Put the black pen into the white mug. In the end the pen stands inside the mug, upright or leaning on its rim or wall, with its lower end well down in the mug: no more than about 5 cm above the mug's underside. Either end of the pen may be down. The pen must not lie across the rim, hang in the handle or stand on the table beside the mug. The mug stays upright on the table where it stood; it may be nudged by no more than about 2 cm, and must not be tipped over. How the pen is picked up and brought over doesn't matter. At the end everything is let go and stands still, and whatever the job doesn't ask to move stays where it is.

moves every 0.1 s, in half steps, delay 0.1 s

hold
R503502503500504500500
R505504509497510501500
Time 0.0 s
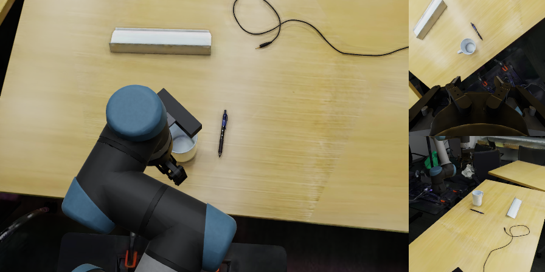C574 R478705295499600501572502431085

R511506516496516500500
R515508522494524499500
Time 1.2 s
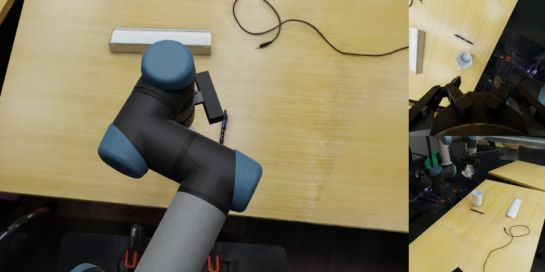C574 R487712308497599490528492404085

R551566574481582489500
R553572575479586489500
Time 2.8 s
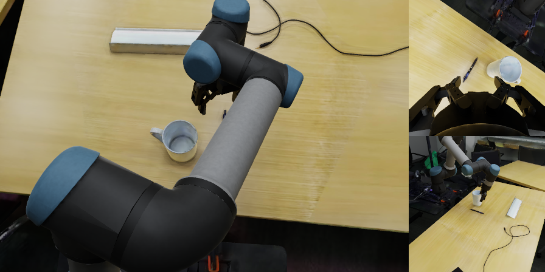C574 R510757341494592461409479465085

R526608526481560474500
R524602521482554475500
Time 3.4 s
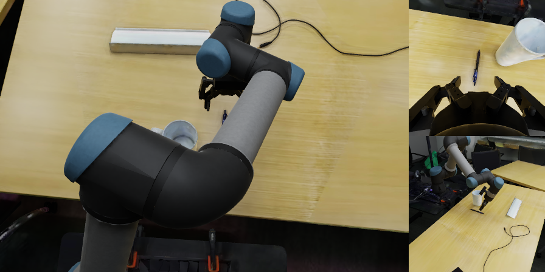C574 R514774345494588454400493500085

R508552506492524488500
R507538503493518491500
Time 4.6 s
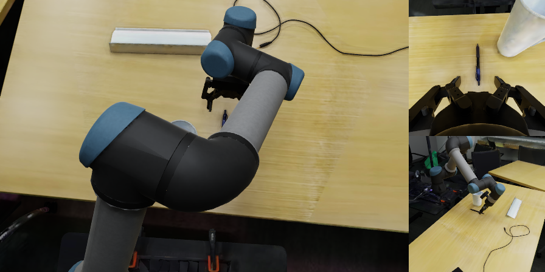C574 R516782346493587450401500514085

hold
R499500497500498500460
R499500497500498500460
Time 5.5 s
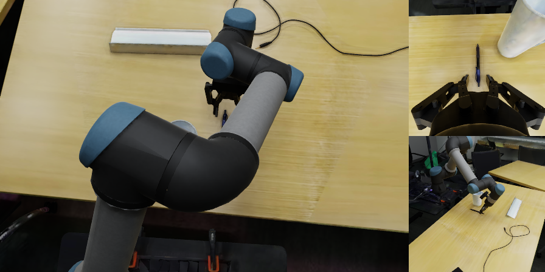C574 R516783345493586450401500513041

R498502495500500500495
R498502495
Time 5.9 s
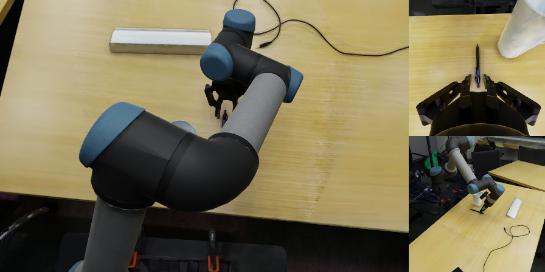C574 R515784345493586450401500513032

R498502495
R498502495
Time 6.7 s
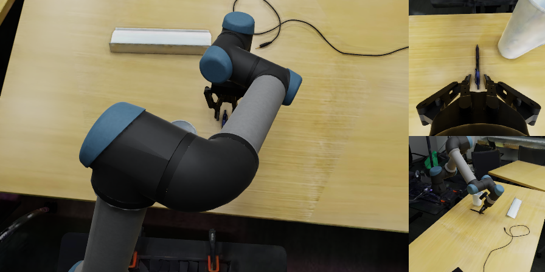C574 R515785344493586450401499513032

R501504498
R501506498
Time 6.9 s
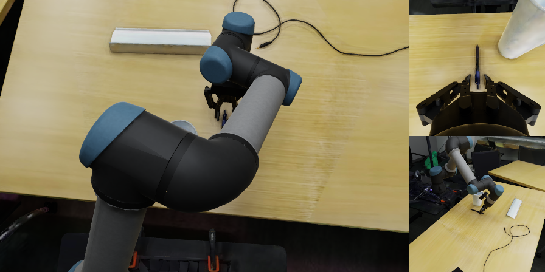C574 R515785344493586450401500513032

R499506497
R499508497
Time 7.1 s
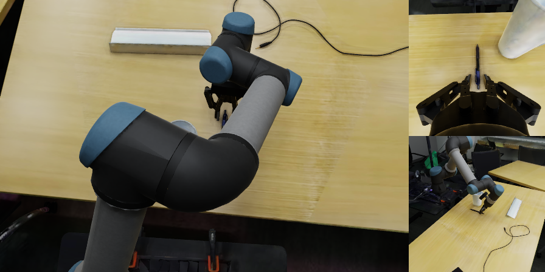C574 R515785344493586450401500513032

R499508497
R499510497
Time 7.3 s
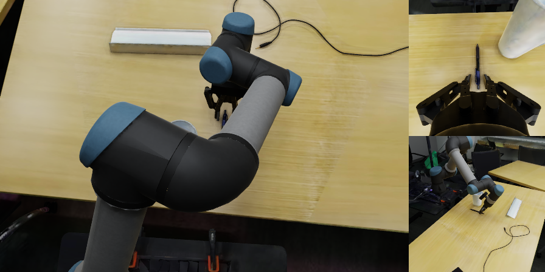C574 R515785344493586450401500513032

R499510497
R499510497
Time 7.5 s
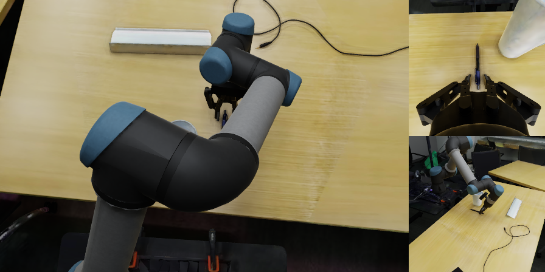C574 R515786344493586450401500513032

R499510497
R499508497
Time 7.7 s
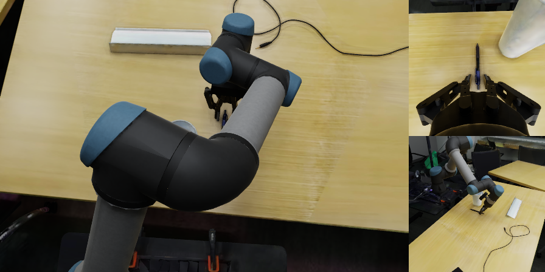C574 R515786344493586450401500513032

R500500500
hold
R500498500
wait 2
R500498500
R500498500500500500468
R500498500500500500468
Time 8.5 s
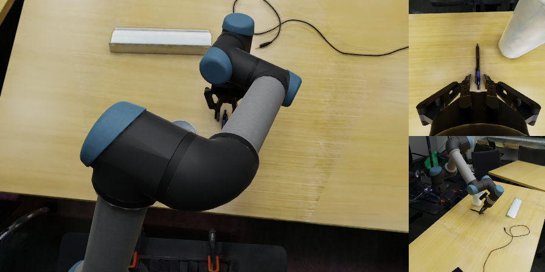C574 R515786344493586450401500513032

R500498500500500500468
hold
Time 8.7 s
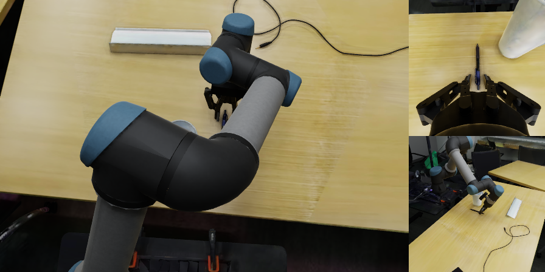C574 R515786344493586450401500513027

R500498500500500500479
R497498501500500500485
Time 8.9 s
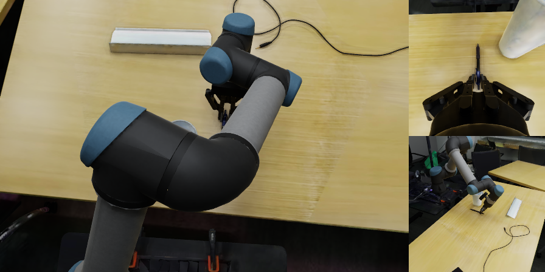C574 R515786344493586450401500513015

R499498502500500500485
R499498502500500500485
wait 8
R500480500507500499490
R500458500514500497490
R498424499530500496490
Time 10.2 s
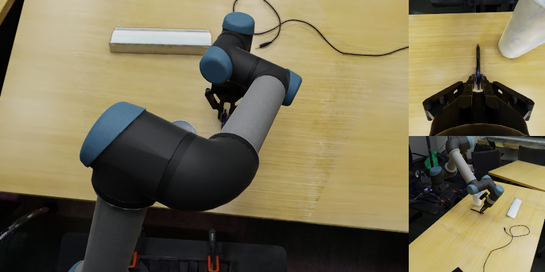C574 R515785344493587451401500513015

R498396499544500495490
R494376498553500493490
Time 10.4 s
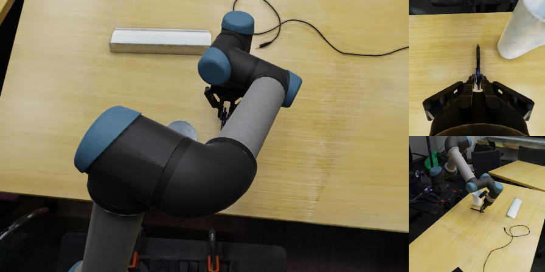C574 R515781344494589455401500513015

R493364497560500491490
R487360494565500491490
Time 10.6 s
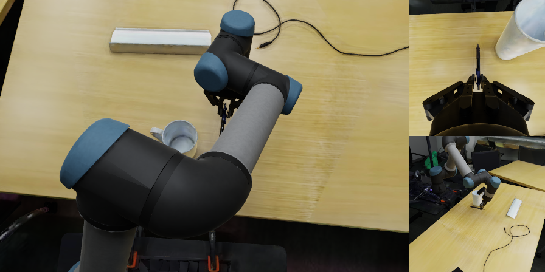C574 R515774344495593465401500513015

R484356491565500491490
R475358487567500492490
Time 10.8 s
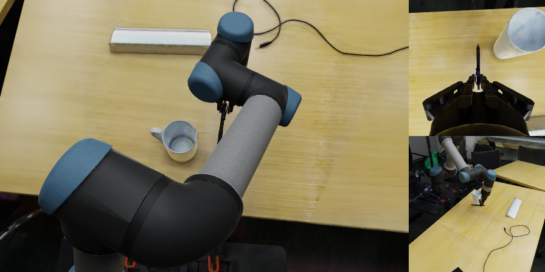C574 R514765344497597477401500513014

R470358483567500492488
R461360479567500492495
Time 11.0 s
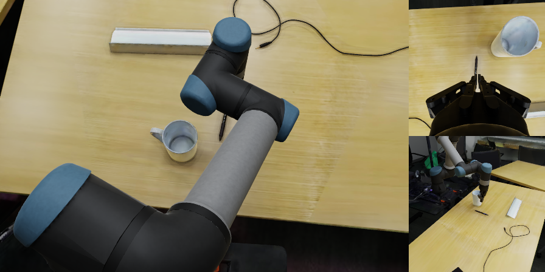C574 R513757344499600491401500513003

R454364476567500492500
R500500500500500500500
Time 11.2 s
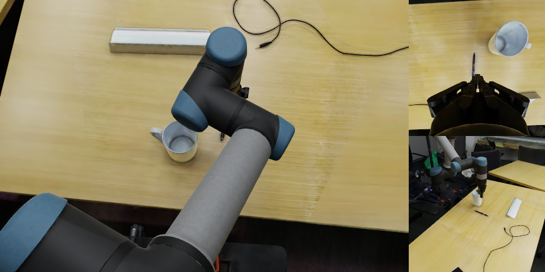C574 R510748343501600505401500513001

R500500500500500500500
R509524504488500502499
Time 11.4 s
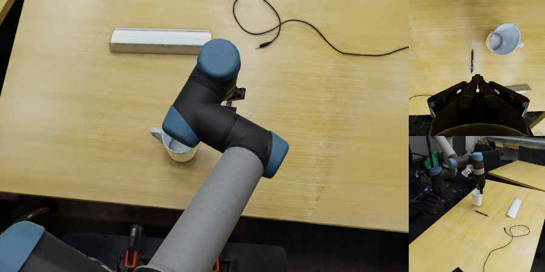C574 R509743343501599513401500513001

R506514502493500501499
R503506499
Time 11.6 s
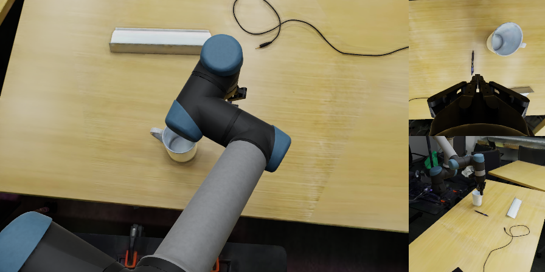C574 R510745343501600510401500513001

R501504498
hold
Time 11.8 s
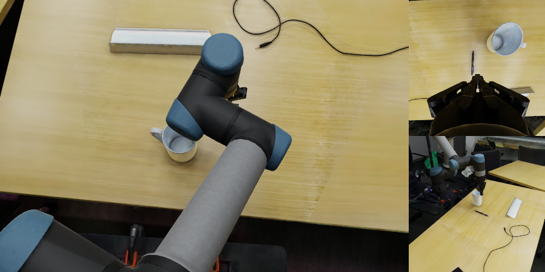C574 R510745343501600509401500513001

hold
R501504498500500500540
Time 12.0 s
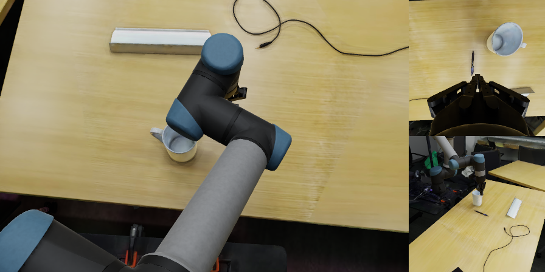C574 R510745343501600509401500513001

R500502500500500500540
R500502500500500500540
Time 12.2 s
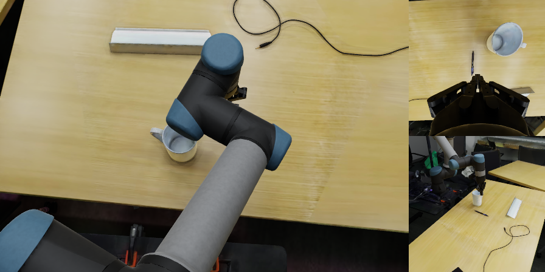C574 R510745343501600509401500513001

R500502500500500500540
R500502500500500500540
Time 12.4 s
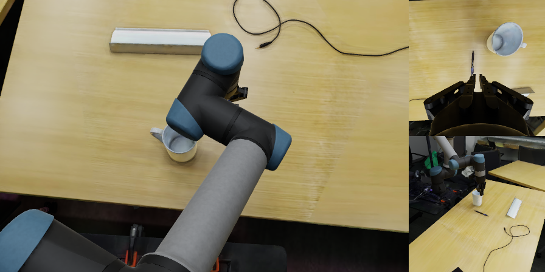C574 R510746343501600509401500513020

R500502500500500500540
R501500498500500500540
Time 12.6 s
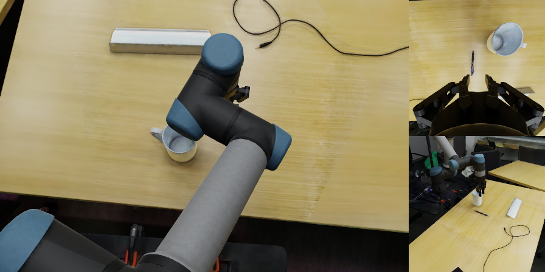C574 R510746343501600509401500513041

R501500498500500500540
R501500498500500500536
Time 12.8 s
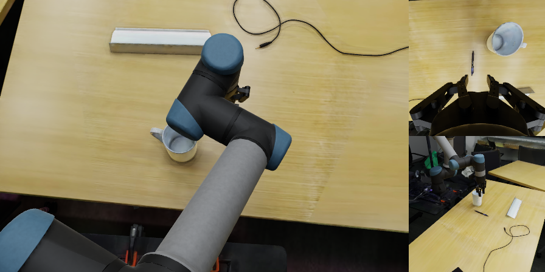C574 R510746343501600509401500513055

R500500500500500500523
R500500500500500500509
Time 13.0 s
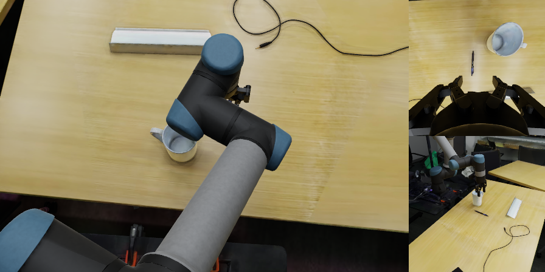C574 R510746343501600509401500513079

hold
hold
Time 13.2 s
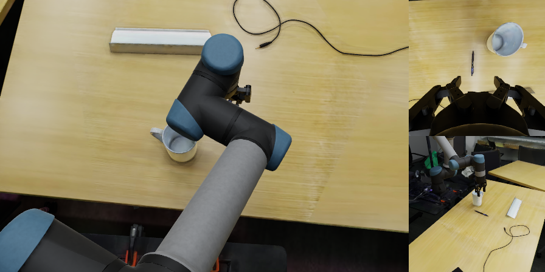C574 R510746343501600509401500513084

hold
hold
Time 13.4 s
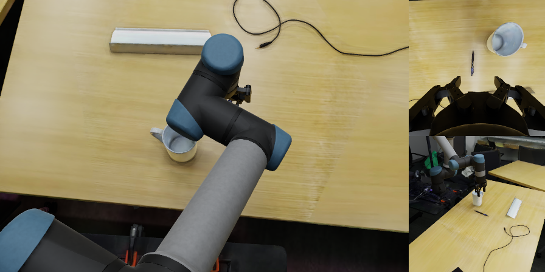C574 R510746343501600509401500513085

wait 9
R503506503496500500500
R509528508483504504500
R519560517466506509500
R526598525446508514500
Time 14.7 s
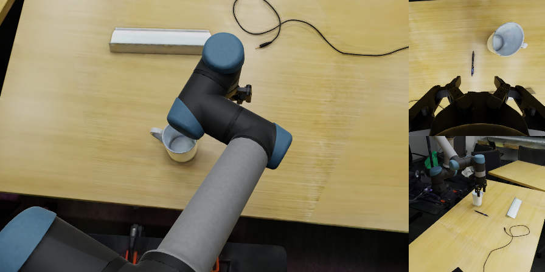C574 R510747343500600506401499513085

R532630527428510515500
R532654522415510515500
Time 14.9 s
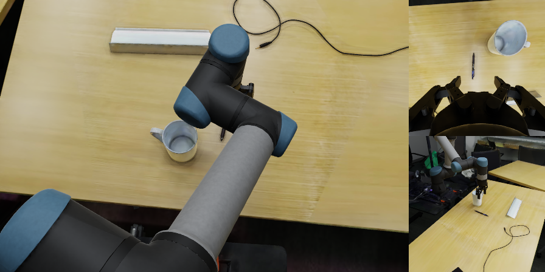C574 R512752344498600497401498515085

R528664516409508515500
R523660508411506514500
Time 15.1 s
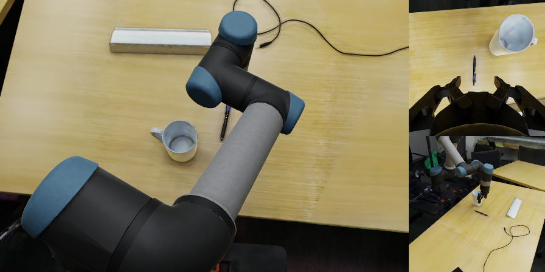C574 R514761346494598480402498518085

R517642501421502512500
R510610498438500508500
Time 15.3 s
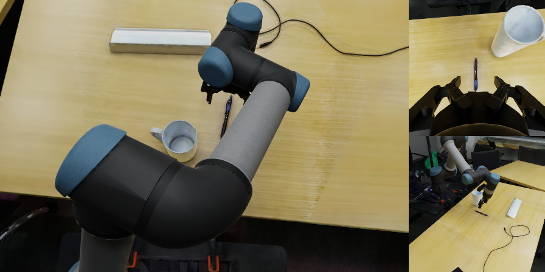C574 R516771347490592462402498520085

R506574496459500504500
R501544498475500502500
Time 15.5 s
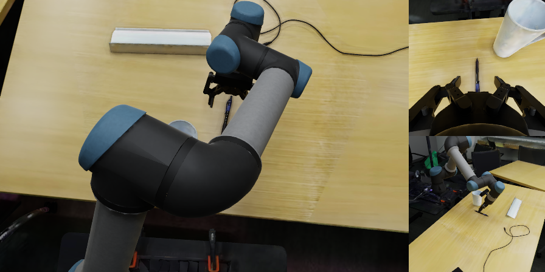C574 R516778346489585449402499520085

R500522500487500501500
R500510500
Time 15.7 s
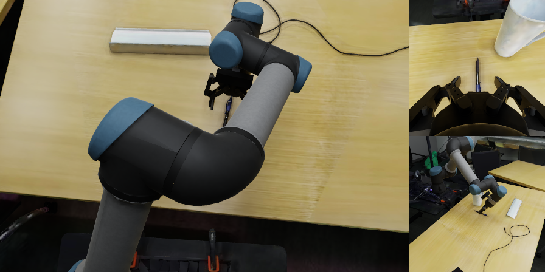C574 R517781346488582444402500520085

R499506502
R497504501
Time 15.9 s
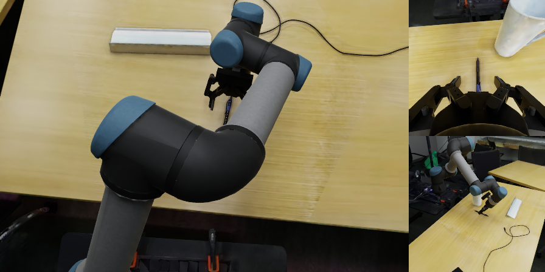C574 R517782346488581443402500521085

R497502501
hold
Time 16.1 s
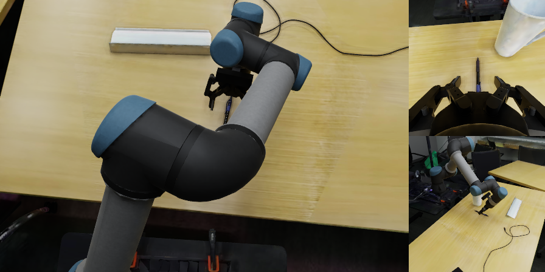C574 R517782346488581442402500520085

hold
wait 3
R501500498500500500460
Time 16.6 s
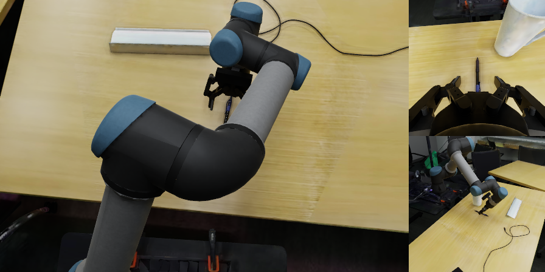C574 R516782346488581442402500520085

R499502497497500501460
R499504497497498501460
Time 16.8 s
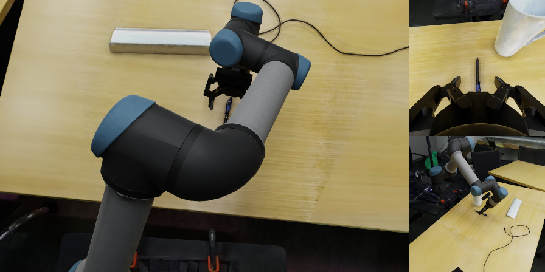C574 R516782346488581442402500520085

R497506497495498502490
R497506497495498502460
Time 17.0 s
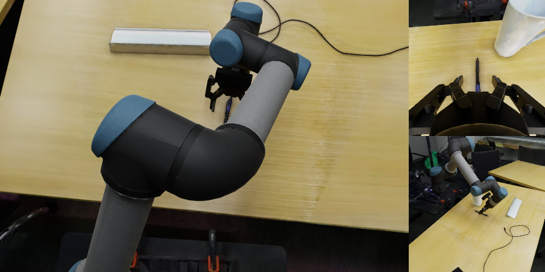C574 R516782346488580442402500520067

R497506497493498501474
R497506497493500501487
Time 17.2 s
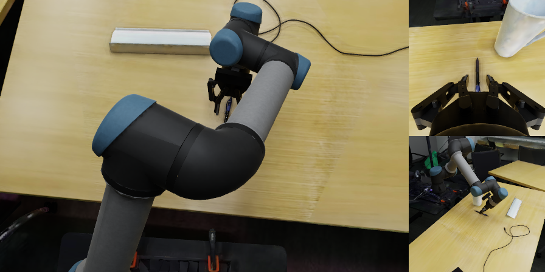C574 R516783346488580441402500520045

R497508497493500501487
R497508497493500501495
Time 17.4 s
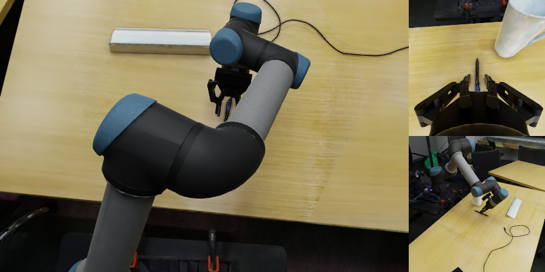C574 R516783346488579439402500520035

R499508497493500501500
R499508497493498501500
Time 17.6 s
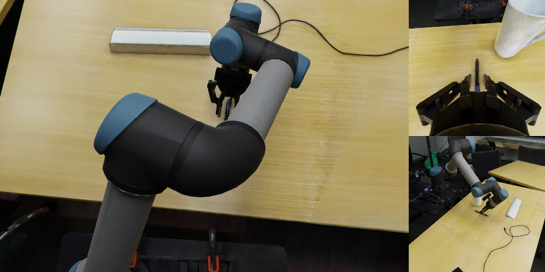C574 R516784345488578438402500520033

R499508497493498501500
R499508497493498501500
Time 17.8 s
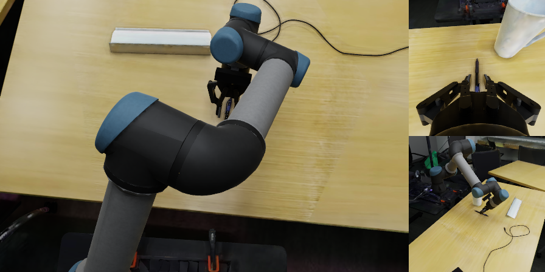C574 R516784345488577437402500519032

R499508497492498503500
R498508499493500501500
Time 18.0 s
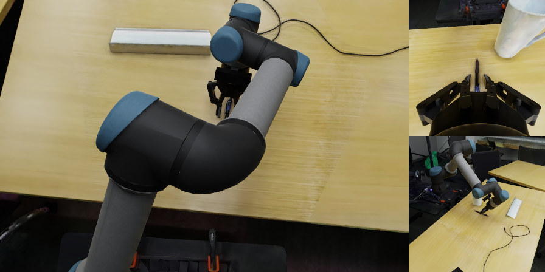C574 R516784345488576436402500519032

R498508499
R500508500
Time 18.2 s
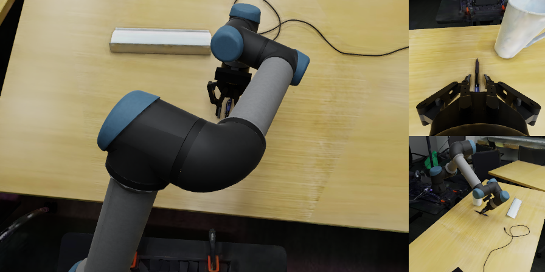C574 R516785345487575435402500519032

R500508500
R500508500
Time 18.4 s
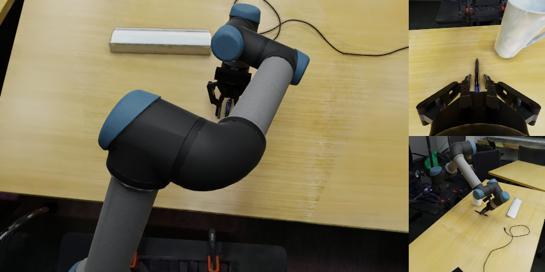C574 R516785345487574434402500519032

R500506500
R500506500
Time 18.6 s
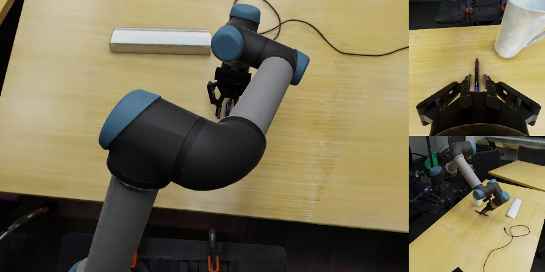C574 R515786345487574434402500519032

R500506500
R500500500
hold
R500498500
R500496500
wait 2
R500496500
R500496500500500500468
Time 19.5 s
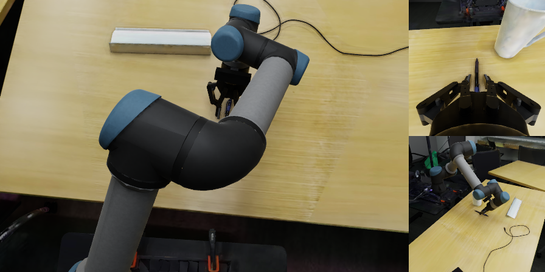C574 R515786345487574434402500519032

R500496500500500500468
R499496502500500500468
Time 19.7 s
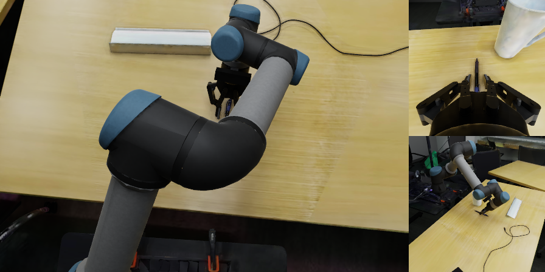C574 R515786345487574434402500519032

hold
R501498503500500500479
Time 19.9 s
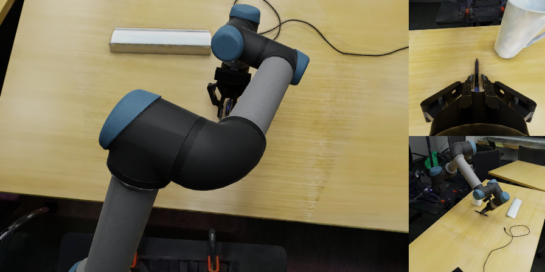C574 R515786345487574434402500519016

R502498501500500500490
R500500500500500500490
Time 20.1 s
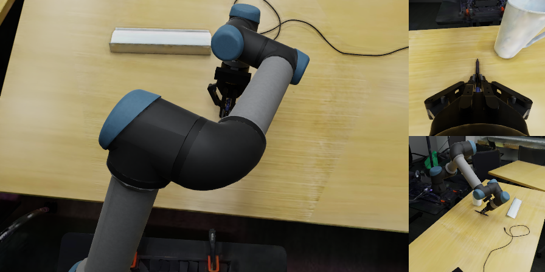C574 R515785345487574434402500519010

R500500500500500500490
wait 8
R500480500507500499490
R498458499514500497490
R494426498531500494490
